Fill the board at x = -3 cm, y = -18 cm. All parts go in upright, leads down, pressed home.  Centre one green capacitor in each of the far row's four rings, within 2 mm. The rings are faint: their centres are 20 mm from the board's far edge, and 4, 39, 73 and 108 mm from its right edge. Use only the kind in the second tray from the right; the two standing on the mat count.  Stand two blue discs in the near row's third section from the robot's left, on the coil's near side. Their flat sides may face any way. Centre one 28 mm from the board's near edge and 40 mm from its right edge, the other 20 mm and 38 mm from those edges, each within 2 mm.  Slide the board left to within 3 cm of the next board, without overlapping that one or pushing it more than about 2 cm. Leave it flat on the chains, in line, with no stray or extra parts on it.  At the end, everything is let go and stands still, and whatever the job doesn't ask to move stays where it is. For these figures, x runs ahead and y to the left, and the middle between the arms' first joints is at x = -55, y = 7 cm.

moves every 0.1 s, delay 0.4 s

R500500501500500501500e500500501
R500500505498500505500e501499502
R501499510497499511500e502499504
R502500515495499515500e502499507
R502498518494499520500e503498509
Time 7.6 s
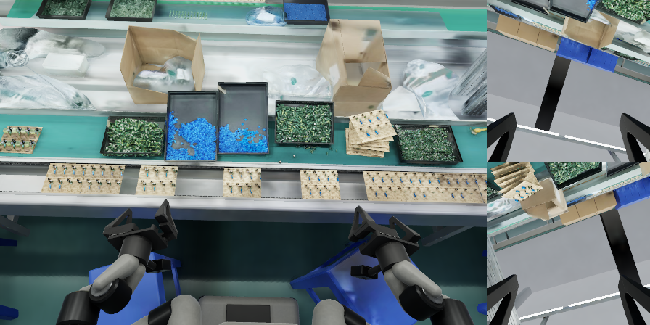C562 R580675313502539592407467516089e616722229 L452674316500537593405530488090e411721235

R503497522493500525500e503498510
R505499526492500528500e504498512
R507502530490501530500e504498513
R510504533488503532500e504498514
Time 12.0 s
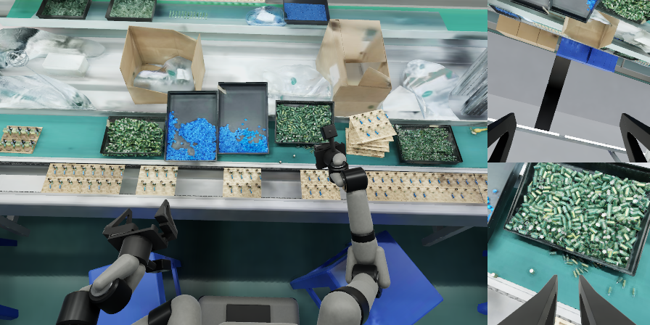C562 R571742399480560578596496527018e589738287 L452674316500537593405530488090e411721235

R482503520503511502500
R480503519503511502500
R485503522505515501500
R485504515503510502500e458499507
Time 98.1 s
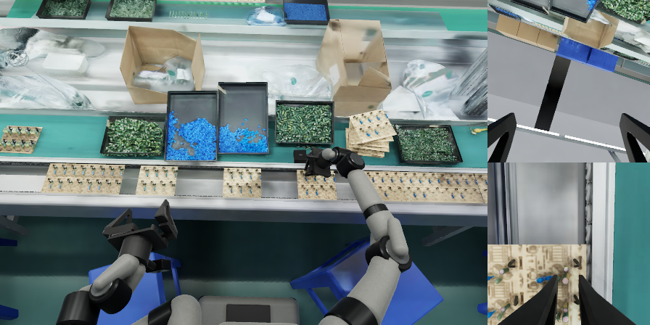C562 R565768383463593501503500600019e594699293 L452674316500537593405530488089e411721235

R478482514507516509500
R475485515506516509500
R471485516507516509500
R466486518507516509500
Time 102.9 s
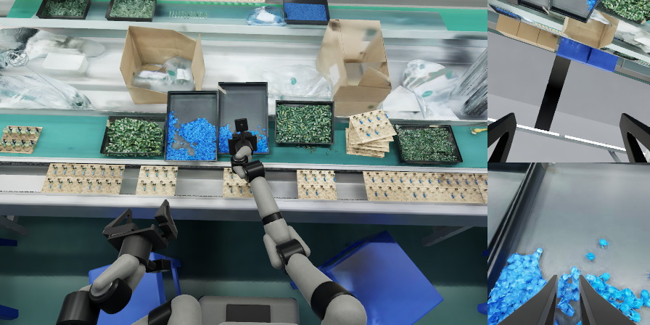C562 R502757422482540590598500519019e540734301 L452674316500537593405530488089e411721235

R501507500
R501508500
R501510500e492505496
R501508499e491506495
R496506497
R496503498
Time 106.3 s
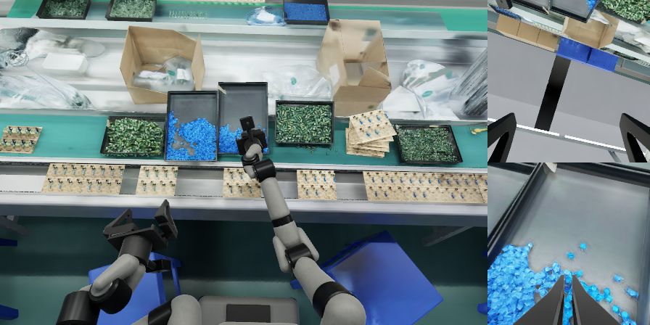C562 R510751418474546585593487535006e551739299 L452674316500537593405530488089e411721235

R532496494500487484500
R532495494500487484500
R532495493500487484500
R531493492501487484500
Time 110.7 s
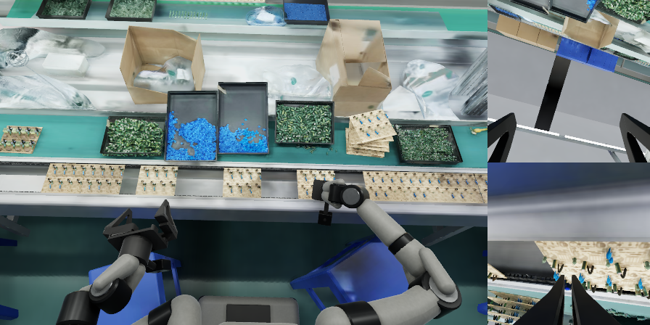C562 R582763363526588540404518523006e612693272 L452674316500537593405530488089e411721235

R498502501
R498501501
R498501500
R498501500
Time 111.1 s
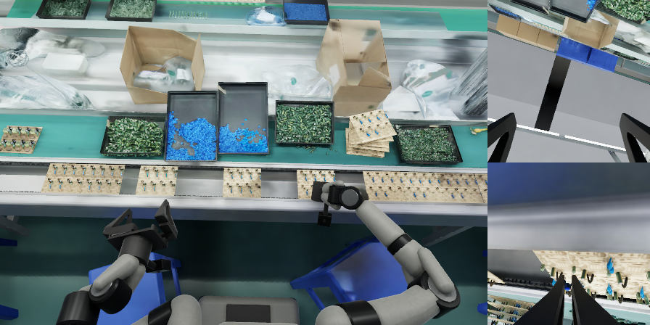C562 R582765363526588540404518523006e612694272 L452674316500537593405530488089e411721235

hold
hold
hold
R500504500
R500507500
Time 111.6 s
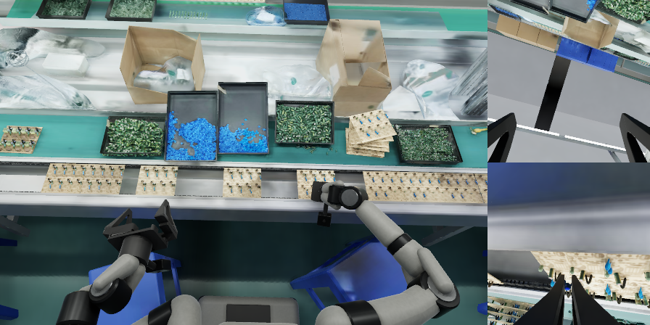C562 R582765363526588540404517523006e612695272 L452674316500537593405530488089e411721235

R500508499
R500508499
R500507501
R500507500
R500506499
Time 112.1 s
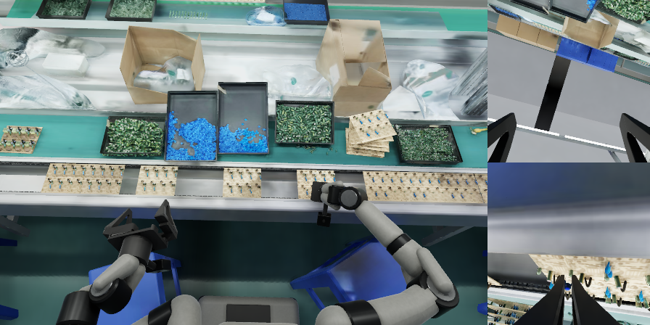C562 R582767363525588540404517523006e612695273 L452674316500537593405530488089e411721235

R500505498
R500503498
R499503498
R499503498
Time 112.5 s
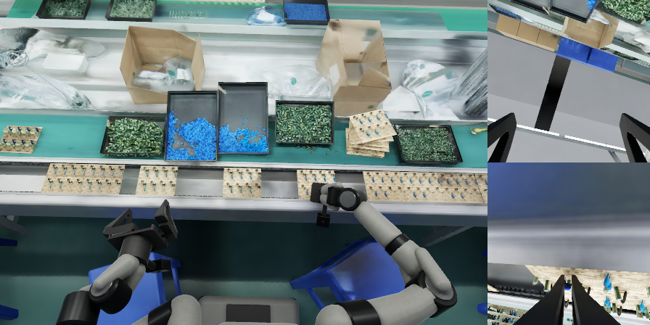C562 R582769364525588540404517523006e612696273 L452674316500537593405530488089e411721235

R499503497
R499503497
R501503498
R501503498
R501503498
R500503498
R500500499499500500514
R501497500499500500507
R500491500
R500486500
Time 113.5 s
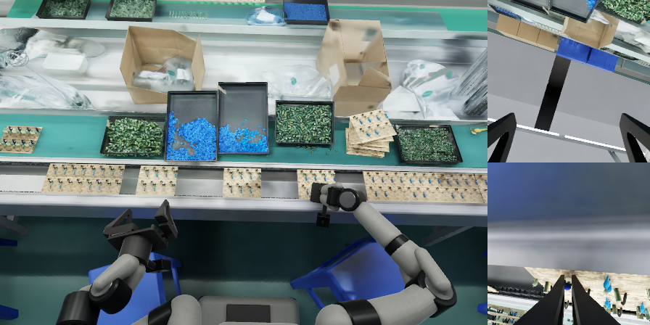C562 R582769364525588540404517523006e612697273 L452674316500537593405530488089e411721235

R493474506500504505500
R487462513502507510500
R486464517503510513500
R485474516502511514500
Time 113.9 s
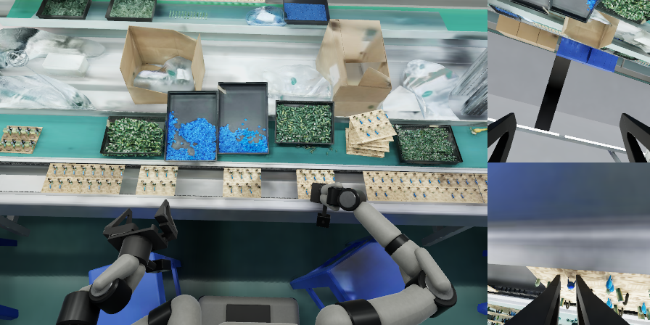C562 R581769363524589539404517522013e612696273 L452674316500537593405530488089e411721235

R484484512500512515500
R483486513500513515500
R482485514500513515500
R481488513499513515500
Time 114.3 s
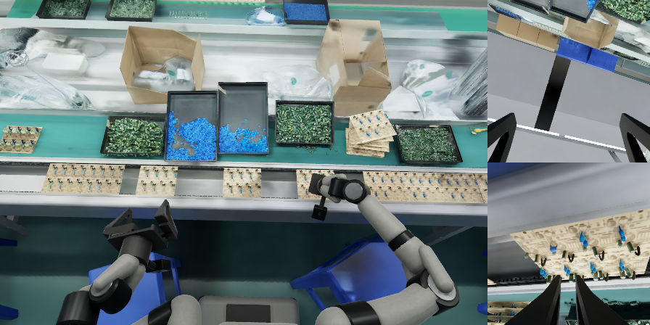C562 R576759367513592538406500534013e611694274 L452674316500537593405530488089e411721235

R480489514499513515500
R479489514499513514500
R478490514498513514500
R477490514498513514500
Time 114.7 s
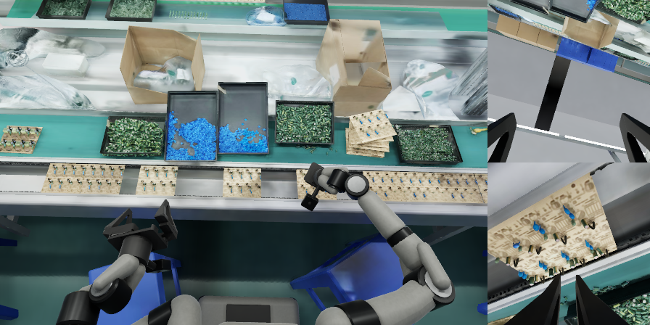C562 R568755372499593536416480550013e610695276 L452674316500537593405530488089e411721235

R477490514498514514500
R476491513498514514500e493515510
R477491514498514514500e492517511
R476494512497514514500
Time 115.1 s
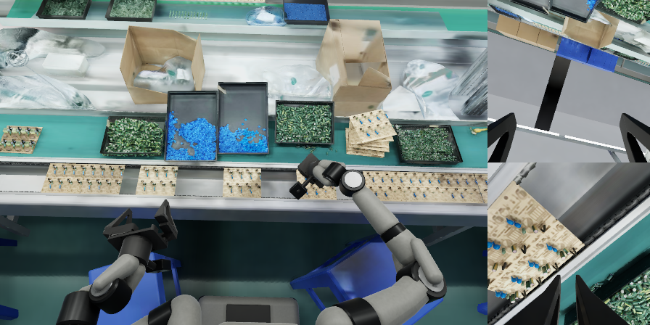C562 R560753378487592536432465565013e608699280 L452674316500537593405530488089e411721235

R472493511497513514500
R473491513498513513500
R474490514498514513500
R474490514498515514500
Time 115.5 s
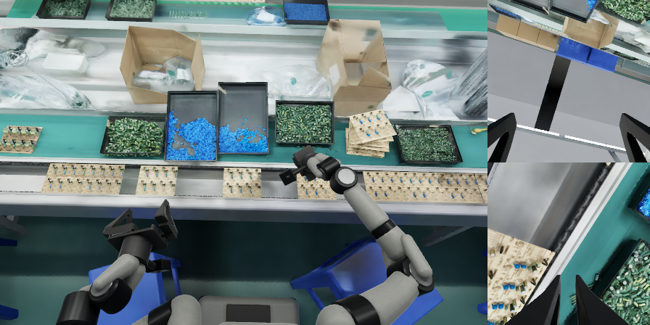C562 R552752383478590537456457579013e605705284 L452674316500537593405530488089e411721235

R476492514499515514500
R477493514499515513500
R477493513498515513500
R476492513499515514500
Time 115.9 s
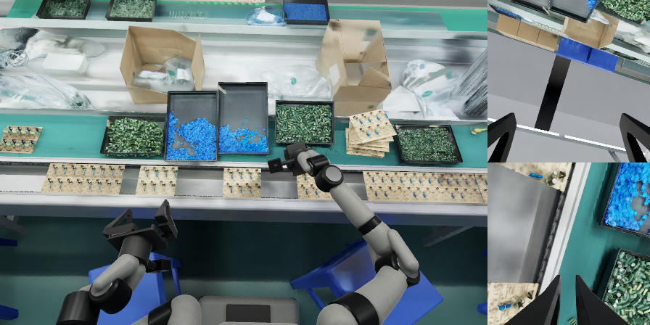C562 R542751388470587540481454587013e600710288 L452674316500537593405530488089e411721235

R477492513499515513500
R478495512498515513500
R479495512499515513500
R479494511499515513500
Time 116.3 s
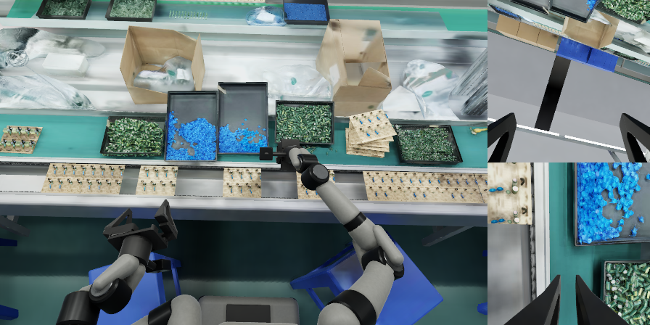C562 R534750394465582546509454588013e594716293 L452674316500537593405530488089e411721235

R480496510498516513500
R480496510499516513500
R480496509499515512500
R481497508499515512500
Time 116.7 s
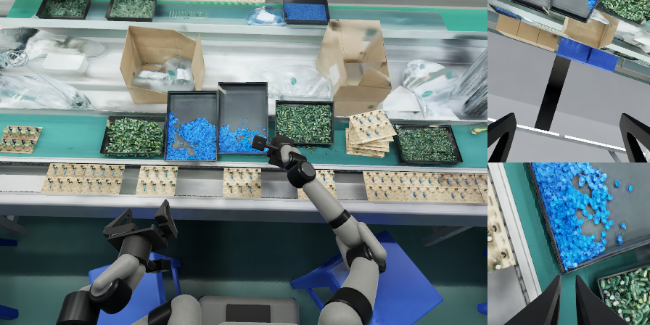C562 R527750398464577553536459584013e585722296 L452674316500537593405530488089e411721235

R482497509499516513500
R482497508499516513500
R483499507499516512500
R484498507500516512500
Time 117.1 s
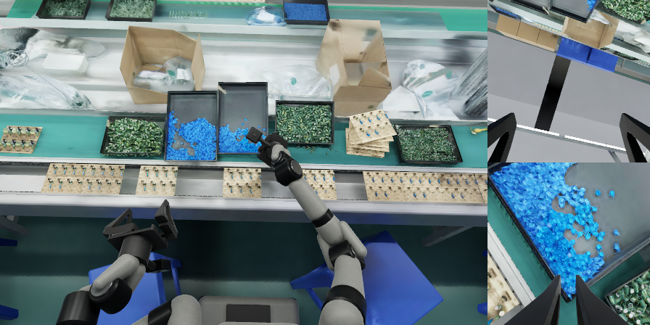C562 R521750402465572561560467573013e574729299 L452674316500537593405530488089e411721235

R487498507500516512500
R488499507500517511500
R488500507500517511500
R486500506500516511500
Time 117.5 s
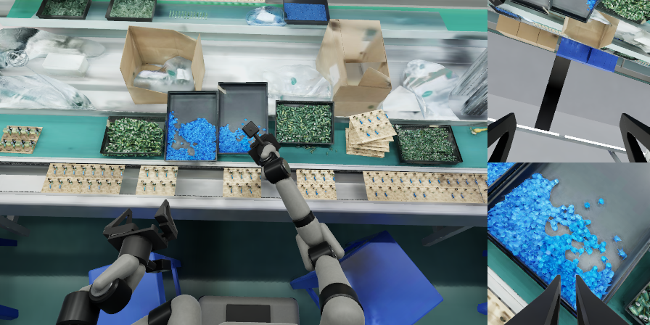C562 R515750405469566568580479556013e560737299 L452674316500537593405530488089e411721235

R487502507500515510500
R487503507500513509500
R489504506500510507500
R495504504501505504500
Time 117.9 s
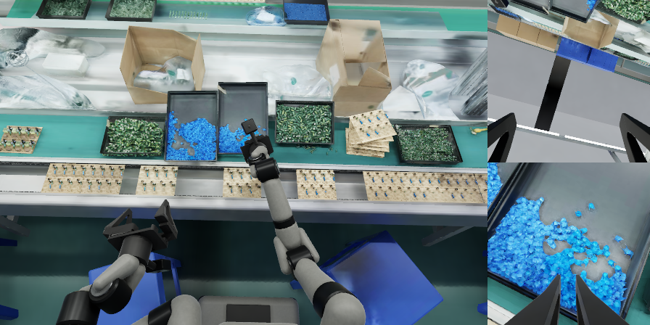C562 R511751408479562575594493533013e542741297 L452674316500537593405530488089e411721235

R500505502
R503506502
R503505502
R503505502
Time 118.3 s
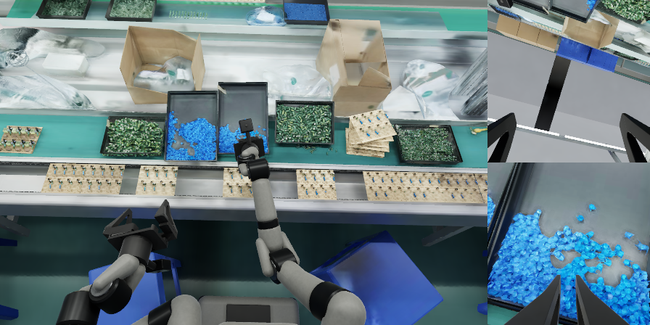C562 R507753410482560578597500522013e534741296 L452674316500537593405530488089e411721235

R504507502
R504505501
R504502501
R504500502e506499503
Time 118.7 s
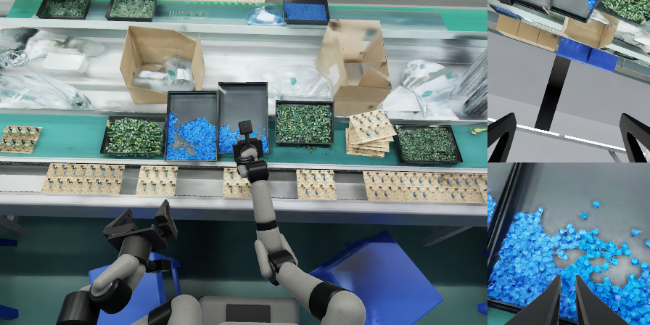C562 R506756410482560578597501522013e533741295 L452674316500537593405530488089e411721235

R504498502e506498503
R503498502
R501495503
R500496502
